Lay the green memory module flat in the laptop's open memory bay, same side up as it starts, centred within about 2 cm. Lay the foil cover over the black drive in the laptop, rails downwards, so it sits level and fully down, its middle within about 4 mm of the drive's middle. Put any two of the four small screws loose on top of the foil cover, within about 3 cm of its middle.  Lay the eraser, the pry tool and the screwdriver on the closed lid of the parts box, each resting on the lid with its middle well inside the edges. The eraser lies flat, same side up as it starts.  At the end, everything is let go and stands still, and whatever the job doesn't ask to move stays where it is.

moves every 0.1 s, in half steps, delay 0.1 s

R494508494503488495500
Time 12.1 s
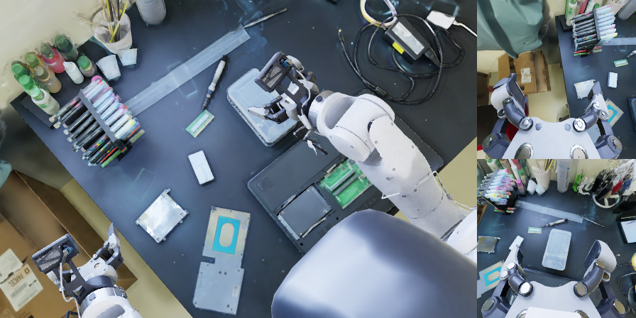C578 R511765352435557551561498579121e605762272 L424764272455559567583499556121e499758175

R486516488506476492500
R476532478513452484490
R467546469517432477490
R466552470520426472485
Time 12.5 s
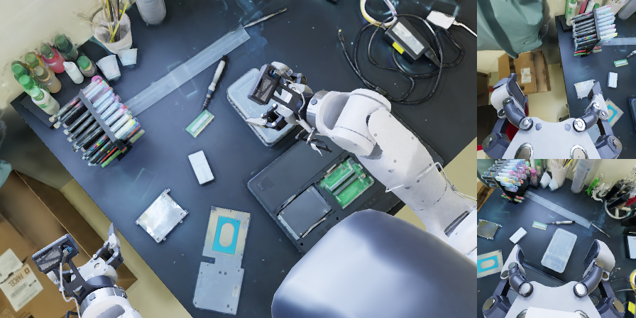C578 R505771346427560532531487594113e608759279 L424764272455559567583499556121e499758175

R464552469521424473491
R463550471521424473487
R463552471521424473491
R461550472520424475487e466450606
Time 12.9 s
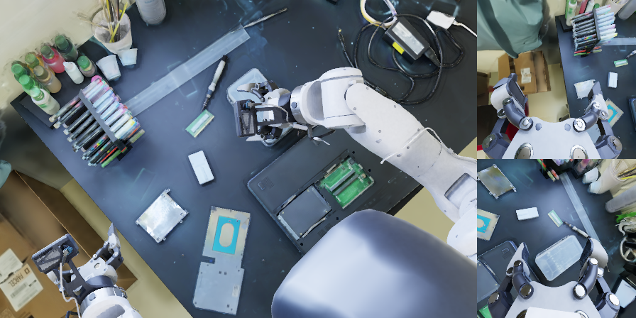C578 R498782337430572500473473592097e607752299 L424764272455559567583499556121e499758175

R461550472520424475491e463422628
R467550478524422472487
R471550482525422470491
R472554485528420470487e382332623
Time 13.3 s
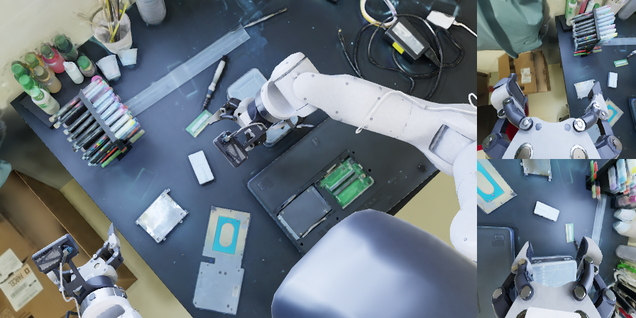C578 R489792328448582477427471562082e596736320 L424764272455559567583499556121e499758175

R472560485529412468491e336322589
R469564486533402463487e297340543
R466564491539396462491e271366491
R465558497540394463488e263398438
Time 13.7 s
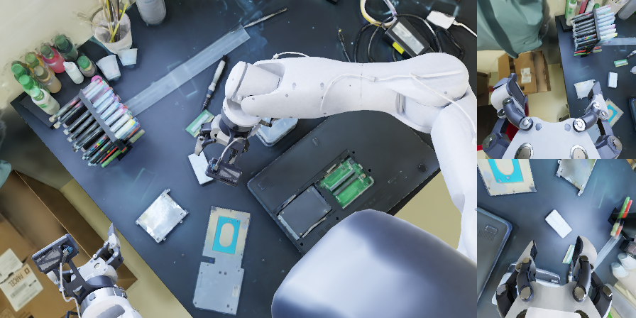C578 R483803319474591467404479516067e572717328 L424764272455559567583499556121e499758175

R460552494538396464492e271442386
R464536494531418471492e320478378
R467522494526438477500e370504383
R475504496515472490500
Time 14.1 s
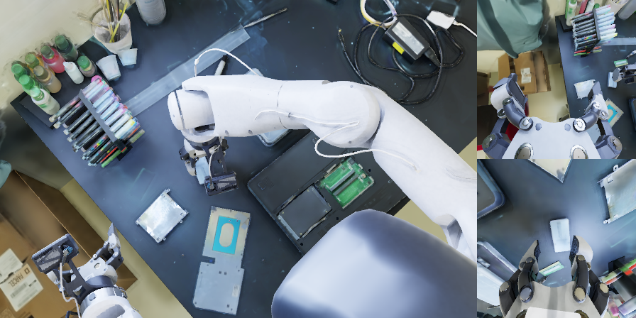C578 R479811318504597476406496467058e544709317 L424764272455559567583499556121e499758175

R493504496504494497500
R502504501
hold
hold
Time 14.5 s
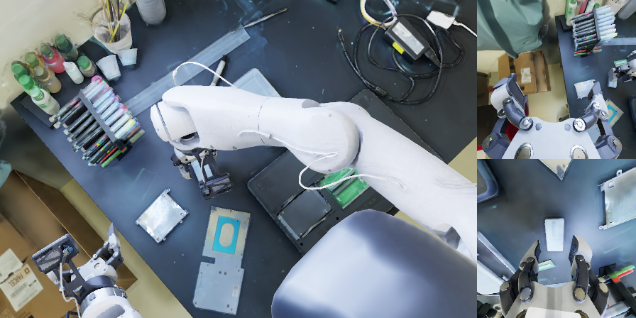C578 R477811317508598481408500460056e537710310 L424764272455559567583499556121e499758175

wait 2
R501506498
R502512496
R502512496
R503512499502498501494
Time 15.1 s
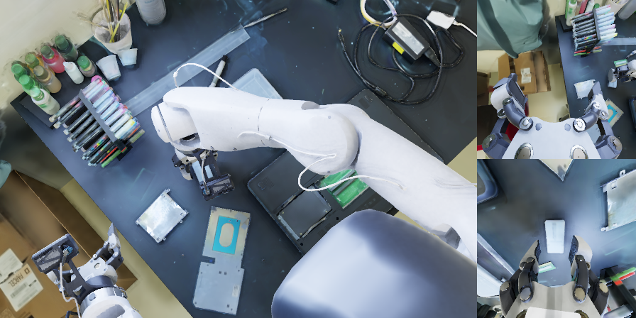C578 R477813317508598480408500460056e537711309 L424764272455559567583499556121e499758175

R503512499502498501494
R505512496
R501510498
R500506500
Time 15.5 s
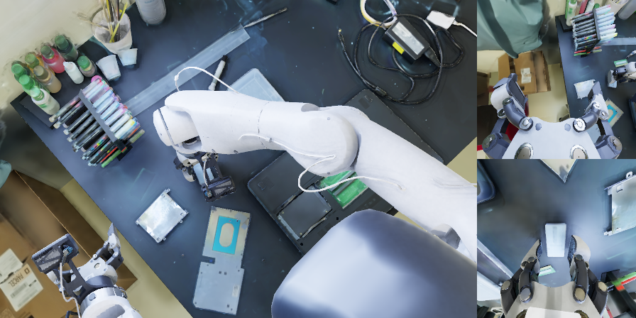C578 R478815317508598481409500459051e537712309 L424764272455559567583499556121e499758175

R500506500
R500506500
R500506500
R500506500
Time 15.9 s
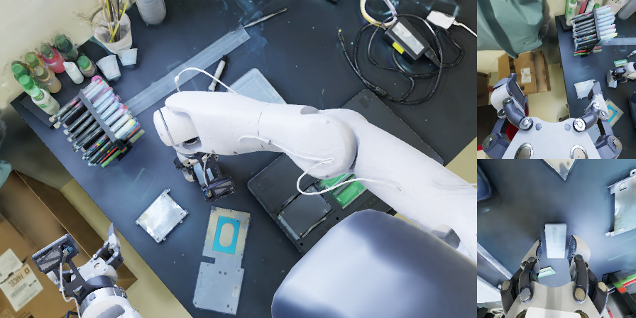C578 R477816317508598481409500459051e537713308 L424764272455559567583499556121e499758175

R500508500
R500500500
R500500500
R500498500
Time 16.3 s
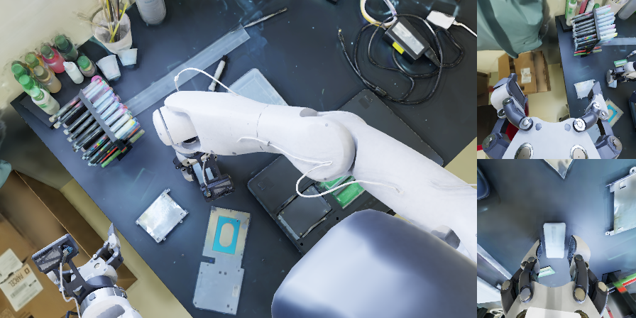C578 R477816317508598481409499459051e537714307 L424764272455559567583499556121e499758175

hold
R500498500500500500476
R500500500500500500476
R500500500500500500485
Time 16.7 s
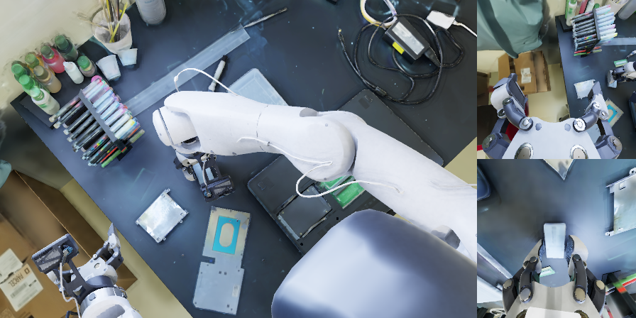C578 R477816317508598481409500459035e537714307 L424764272455559567583499556121e499758175

R500500500500500500493
R500500500500502500493
R500500500500502500493
R503480504
R503460506
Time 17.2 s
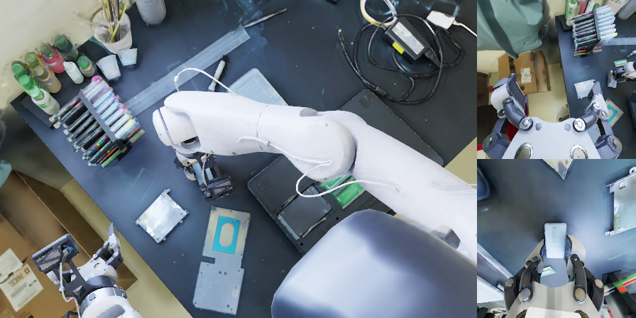C578 R477816317508598481409500459035e537712308 L424764272455559567583499556121e499758175

R510436524
R519428537
R514452533
R503480515
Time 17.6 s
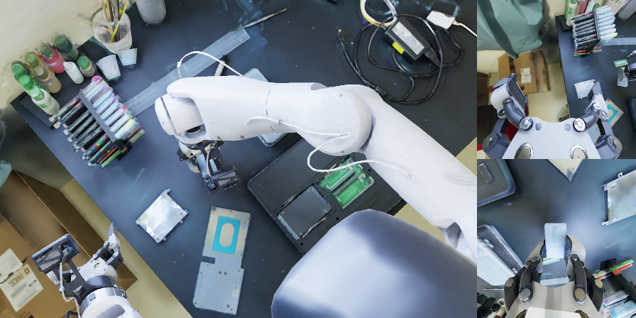C578 R480805321508598481409500459035e541704316 L424764272455559567583499556121e499758175

hold
hold
hold
R509496514500514500490
R518492530500530500490
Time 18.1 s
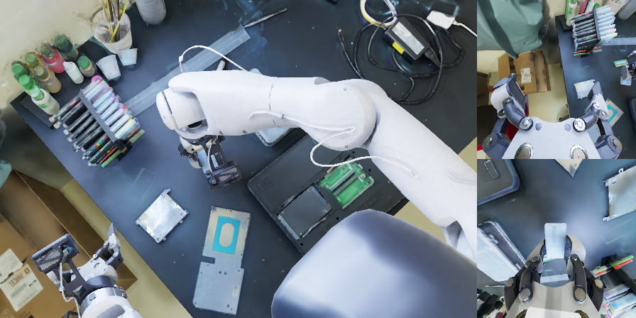C578 R481804322508598481408500461035e543702318 L424764272455559567583499556121e499758175

R538488564499558502490
R553484583499580502490
R569484596497590501490e575452554
R574480608502596496490e578450549
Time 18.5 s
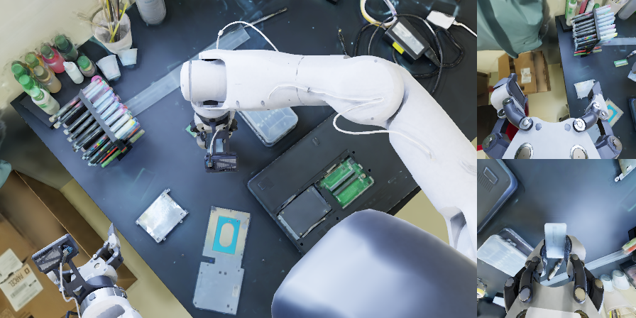C578 R486802331498598478400498500035e553700327 L424764272455559567583499556121e499758175

R581478619502606496490e593462547
R584480618502610496490e597470543
R575486597499604497490e584476534
R565490578499592497490e571482524
